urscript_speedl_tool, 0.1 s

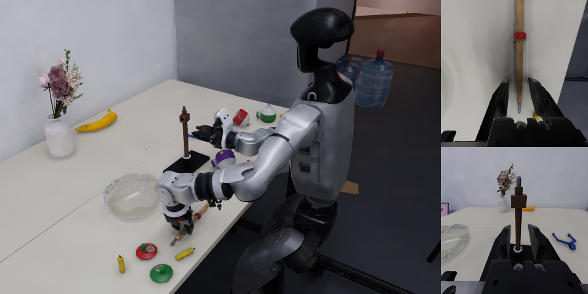R -70 574 1022, -89 0 45, 45 1 89, 29. L -91 704 738, 12 97 20, 87 0 -49, 31. Camera 718, 0 52 85, 100 0 0

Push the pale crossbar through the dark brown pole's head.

speedl(in_tool([0.000, 0.000, 0.000, 0.00, 0.00, 0.00]), a=5) # right
rq_move(170) # right
speedl(in_tool([0.000, 0.000, 0.000, 0.00, 0.00, 0.00]), a=5) # left
rq_move(163) # left
